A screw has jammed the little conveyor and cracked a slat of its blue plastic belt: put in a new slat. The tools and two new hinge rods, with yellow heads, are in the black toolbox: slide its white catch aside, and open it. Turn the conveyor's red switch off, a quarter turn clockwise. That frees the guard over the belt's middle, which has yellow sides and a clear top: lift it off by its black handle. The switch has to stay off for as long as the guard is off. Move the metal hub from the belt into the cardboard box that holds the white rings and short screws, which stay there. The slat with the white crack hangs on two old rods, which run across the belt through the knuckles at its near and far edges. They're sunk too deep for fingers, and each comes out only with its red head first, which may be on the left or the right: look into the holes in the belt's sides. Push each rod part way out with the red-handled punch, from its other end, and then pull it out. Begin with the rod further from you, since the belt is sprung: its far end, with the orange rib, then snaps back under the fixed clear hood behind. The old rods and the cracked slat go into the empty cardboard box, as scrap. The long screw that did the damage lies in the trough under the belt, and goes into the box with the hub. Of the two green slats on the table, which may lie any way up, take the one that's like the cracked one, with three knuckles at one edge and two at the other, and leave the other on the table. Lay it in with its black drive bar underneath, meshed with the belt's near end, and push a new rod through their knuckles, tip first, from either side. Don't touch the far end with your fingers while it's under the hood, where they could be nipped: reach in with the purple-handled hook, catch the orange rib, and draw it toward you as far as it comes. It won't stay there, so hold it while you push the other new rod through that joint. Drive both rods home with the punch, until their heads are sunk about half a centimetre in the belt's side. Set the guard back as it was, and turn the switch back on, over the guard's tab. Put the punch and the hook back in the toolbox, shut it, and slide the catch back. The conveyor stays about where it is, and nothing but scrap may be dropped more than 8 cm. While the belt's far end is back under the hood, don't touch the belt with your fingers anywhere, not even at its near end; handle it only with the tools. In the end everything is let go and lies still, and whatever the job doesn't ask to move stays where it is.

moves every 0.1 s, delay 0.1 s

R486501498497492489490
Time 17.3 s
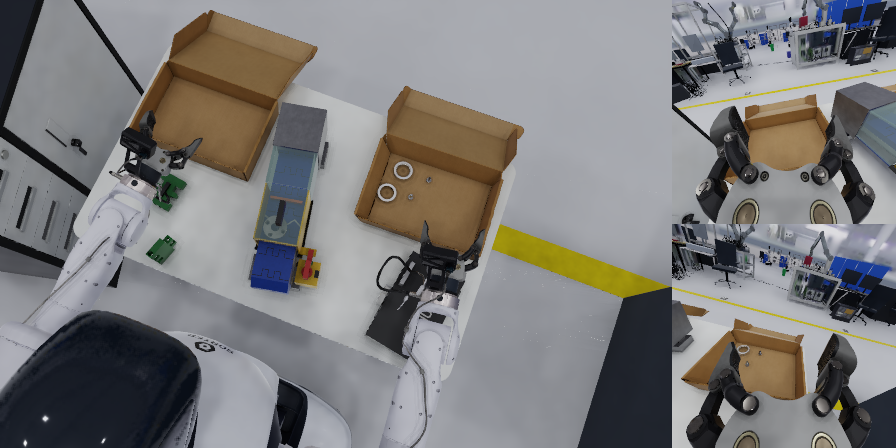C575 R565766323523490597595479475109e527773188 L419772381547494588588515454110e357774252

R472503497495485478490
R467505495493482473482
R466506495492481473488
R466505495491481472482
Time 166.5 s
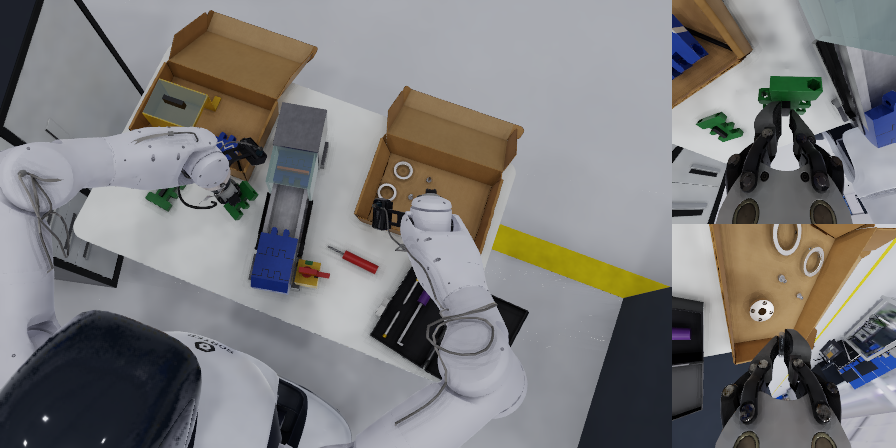C575 R561796341516588544507454589007e556699249 L443810346512599495566488426010e387693319

R561520506509528503494
R536536502508526503494
R515548501507523502494
R499556499503511502494
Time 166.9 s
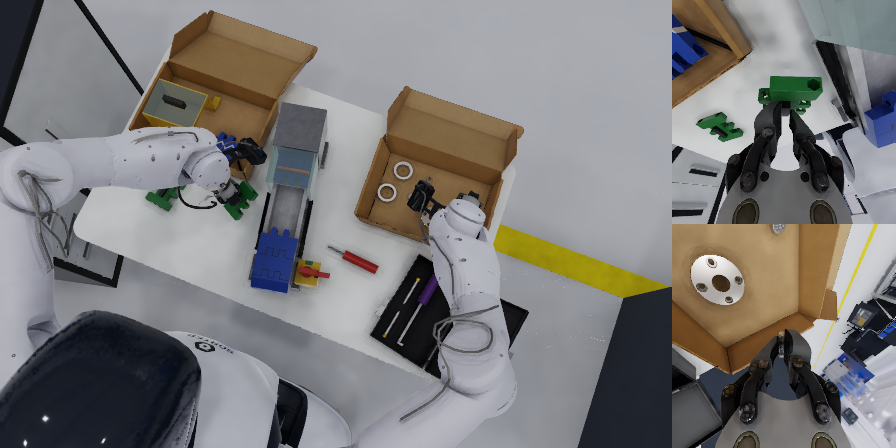C575 R581806343529583547542445572007e557711249 L443810346512599495566488426010e387693319

R499555499
R502537499
R501522500
R502507502
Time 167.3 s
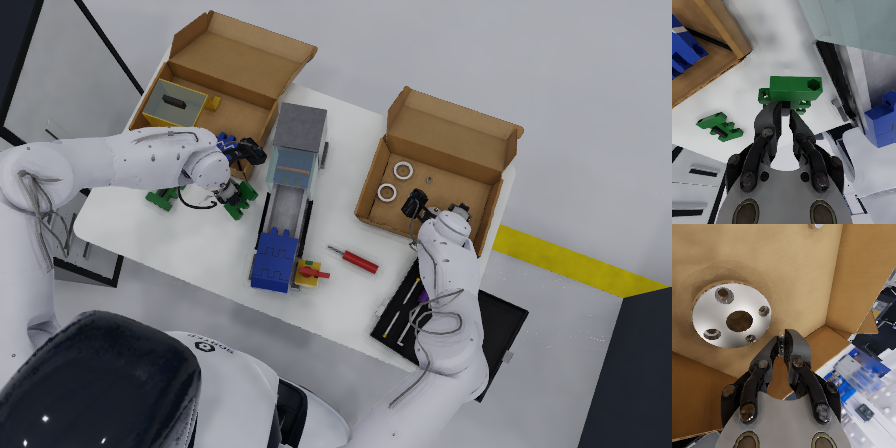C575 R580824343530583546547445569007e551724253 L443810346512599495566488426010e387693319

R502502501
R501499502
R501499502
R501498502
R501498502
R501499501
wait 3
R501499501500500500514 L500495500
R500499500500500500511 L500490500
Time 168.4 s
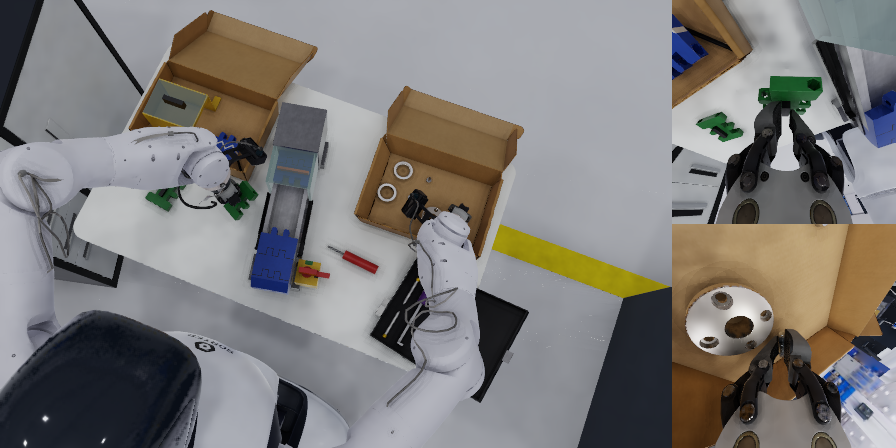C575 R580826343531583546546444569008e550725254 L443810346512599495566488426010e387693318

R500485500500500500509 L500472500
R500470500 L500458498
R499452500 L500449492504508489492
R493444499502499501500 L497448484508515480492
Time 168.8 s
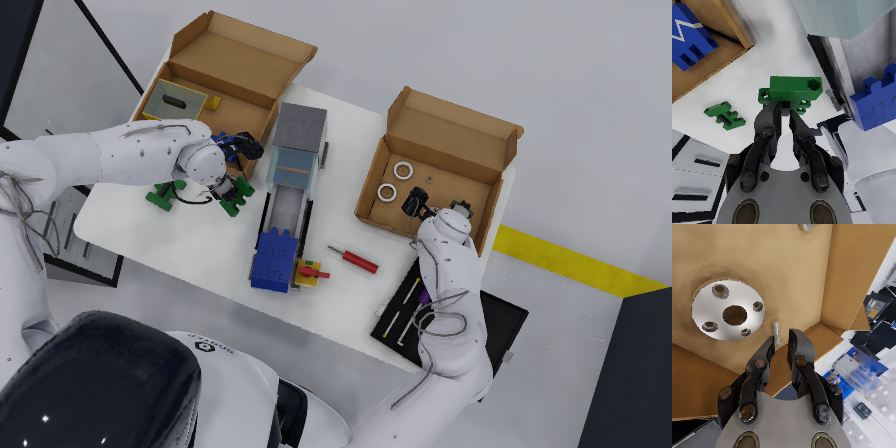C575 R580818343532583546546444569017e553720251 L442798345514599495564487424010e381687316

R472447496509486503514 L492450478508517477492e422487475
R455454491515476504514 L493451475508518477492e422501471
R445464481516473504522e530485445 L503455477508518476492
R443465481517473504515e523494447 L511459480508518477492
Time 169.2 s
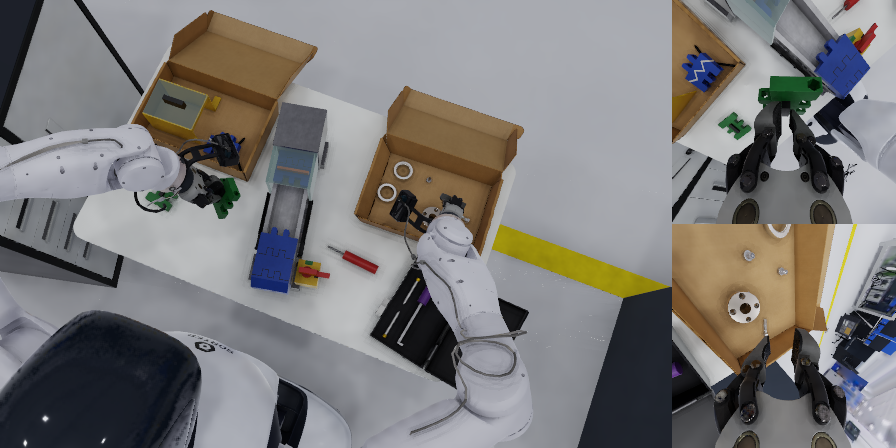C575 R566799340516576563531435570033e563707238 L440779338544590500538481409010e355682306

R441464482517473506521 L519468484508517478492
R442463483516472505514 L527473486508517477492e480520493
R443464482516473504521 L538479488508517477492e496520505
R444465482516473504514 L545484490507517477492
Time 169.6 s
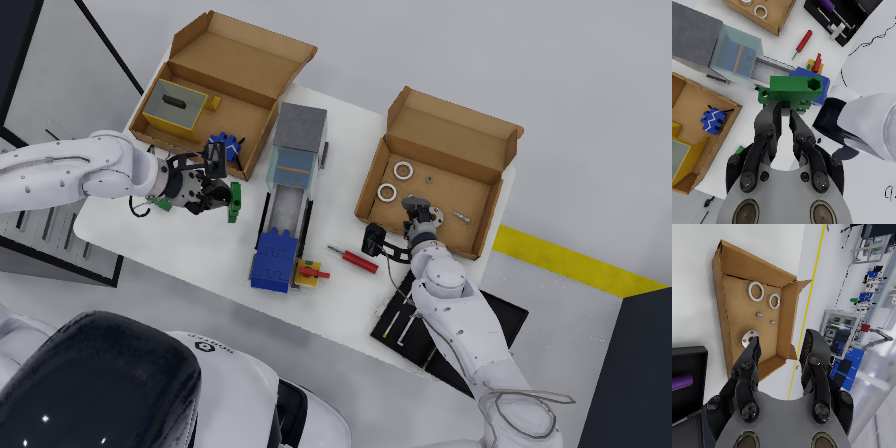C575 R542784334482558580509420560058e570705222 L451766332571570495507486401010e343688301

R443466482516473504521 L548487491507517477492
R445466483517473504515e502507486 L549489493508517478492
R442465482517473504522e501508493 L529495496504510488492
R442465482516474505514 L509500499500503497492
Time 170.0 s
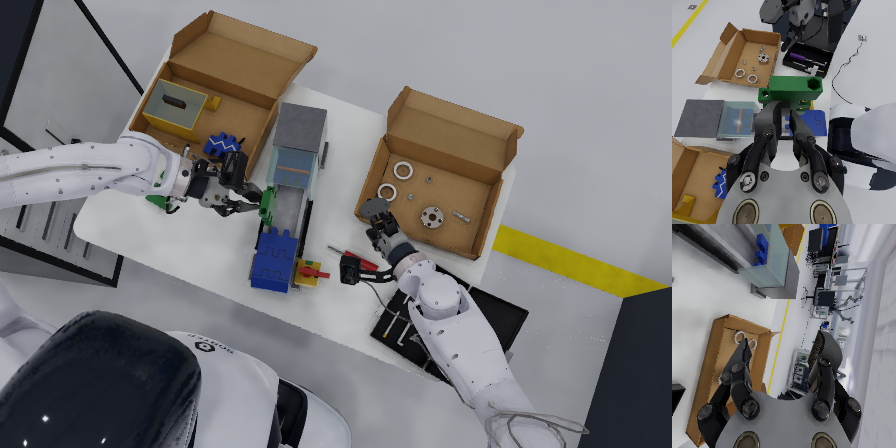C575 R518769327446536577493408538084e571705216 L469760329586547482481499402010e350693308

R437466485516473504521
R434469489516472504514
R439482502515474503510
R447496514513478503500e483519552
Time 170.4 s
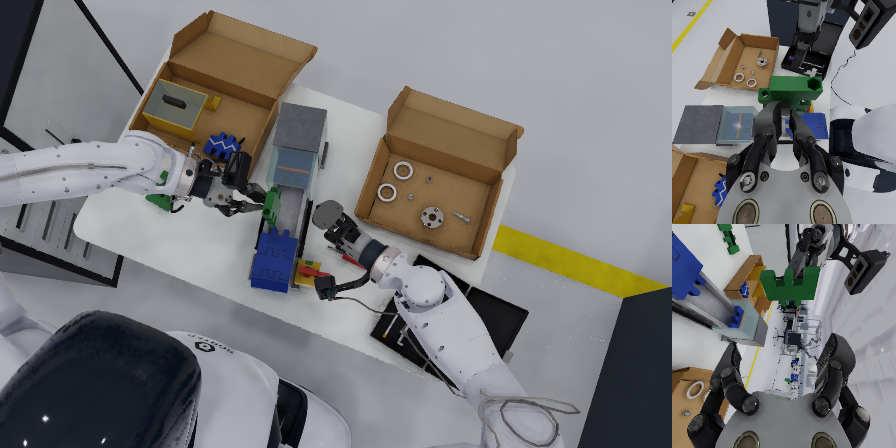C575 R492756321418515556490401511107e570707222 L471760329587546481480499402010e352693309

R470503511506488501500e488516531
R490503504501497501500
hold
hold
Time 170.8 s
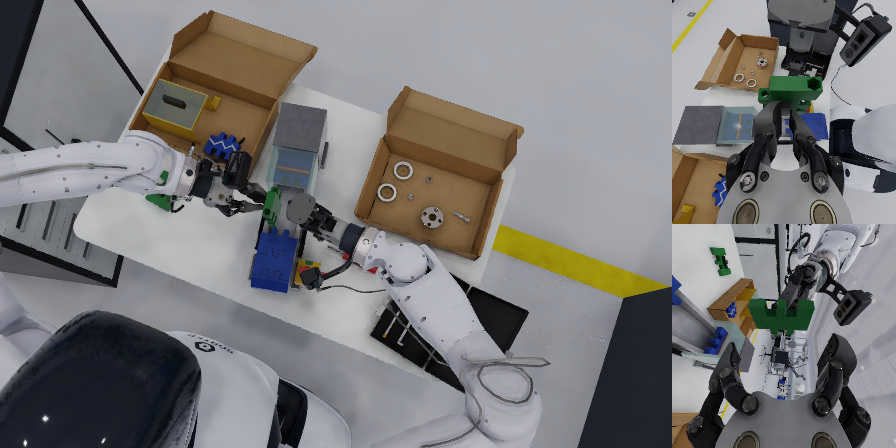C575 R482756324411509544490400501109e566711234 L471760329587546481479499402010e352693309

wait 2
R487502508501501501500
R473503516502501503500
R472503512501499503500
R482503508
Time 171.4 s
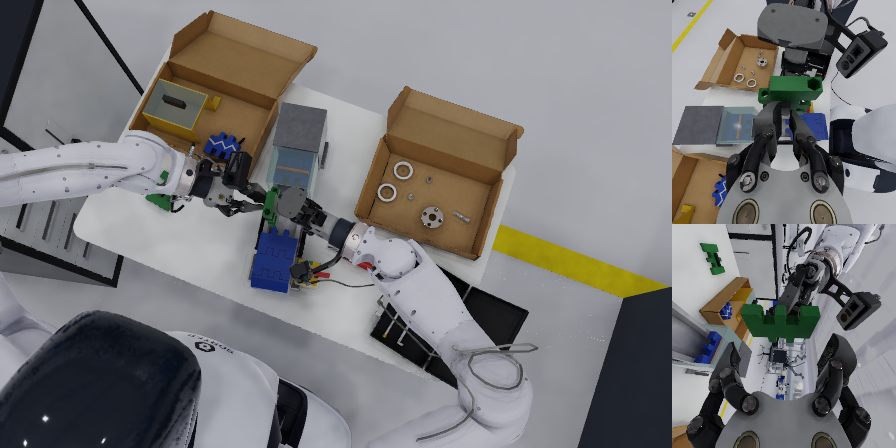C575 R476756328411506545493400499109e564713239 L471760329587546481479499402010e352693309

R489501507
R488500507
R493501504500500500466
R497501501500500500466
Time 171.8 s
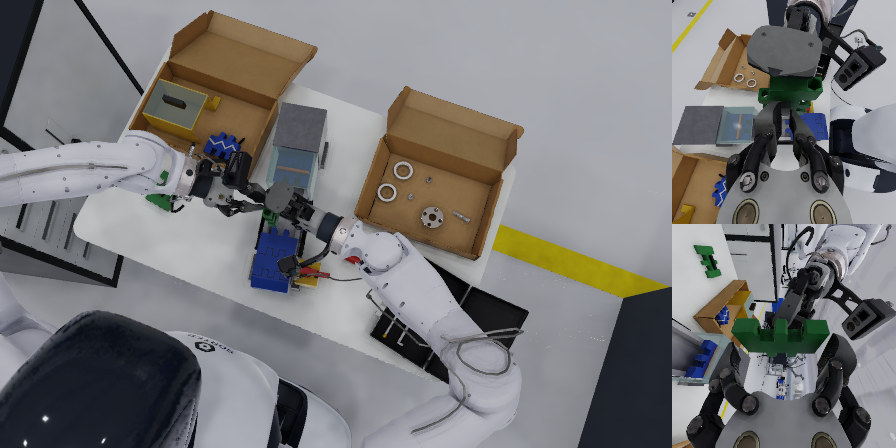C575 R471757331411506544493400499103e561714243 L471760329587546481479499402010e352693309

R500501500500501500477
R500500500500501500481
R500500500500500500481
R500500499500500500481
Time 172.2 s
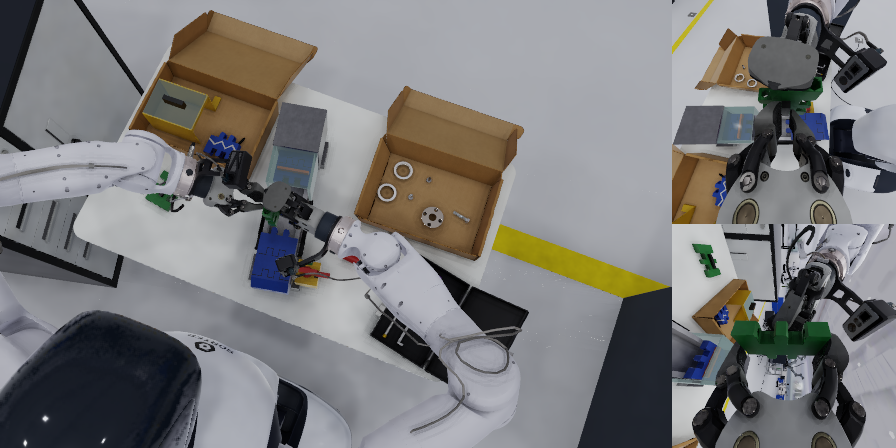C575 R470757331411506545493400499094e561714243 L471760329587546481480499402010e352693309

hold
hold
hold
hold
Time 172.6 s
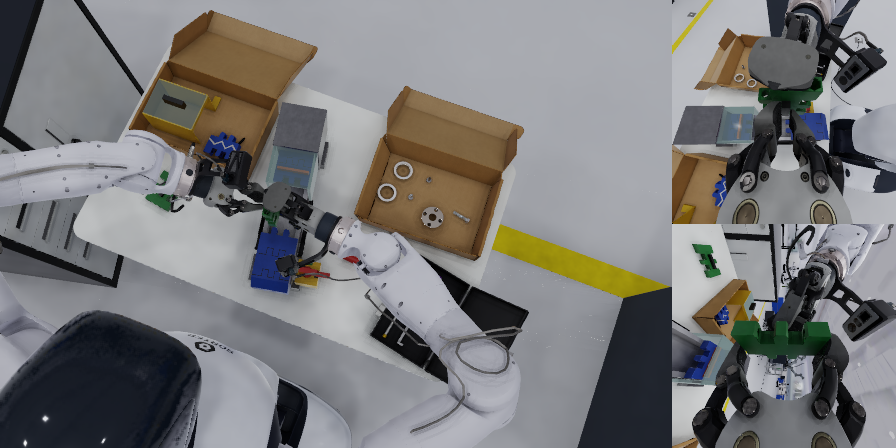C575 R470757331411506545493400499094e561714243 L471760329587546481479499402010e352693309

L500500500500500500516
L500500500500500500516
L500500500500500500513
hold
hold
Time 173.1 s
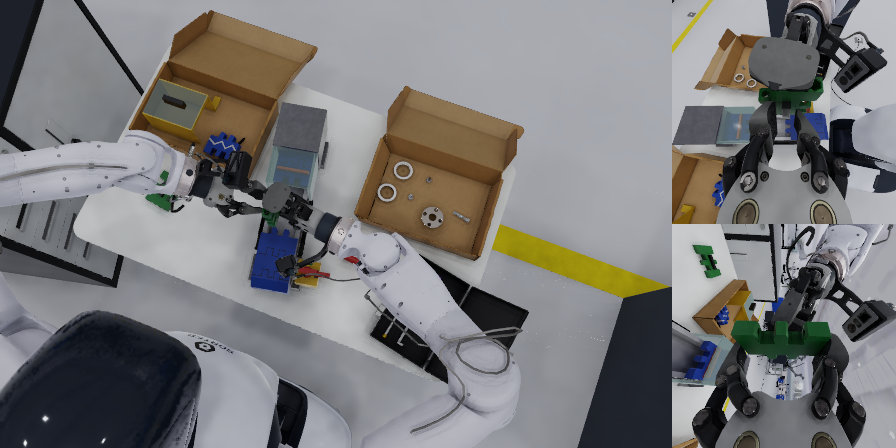C575 R470757331411506545493400499094e561714243 L471760329587546481479499402024e351693309

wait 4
L482491504
L465482507
L472488510490497497500
L487498506478497495500
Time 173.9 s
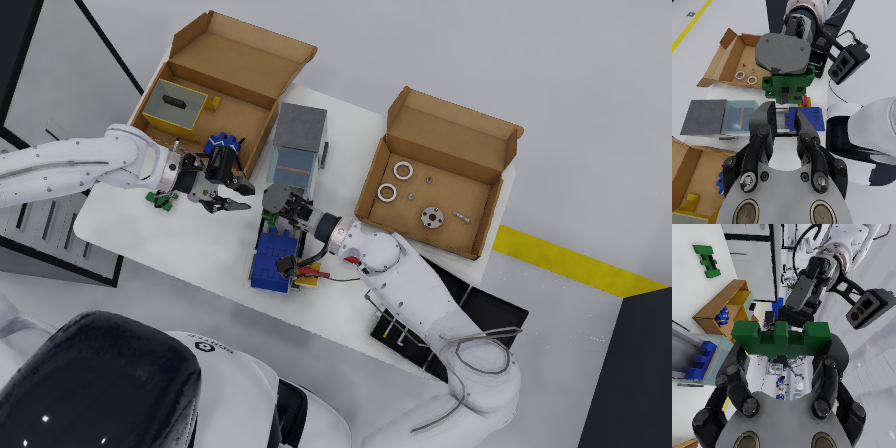C575 R470757331411506545493400499094e561714243 L463756330587544480479496402024e346694306

L490507506473497495500
L491508507474496495500e505516507
R503509502498500488490 L491509506474496495506e505517507
R505517504495500477490 L491507506473497494506
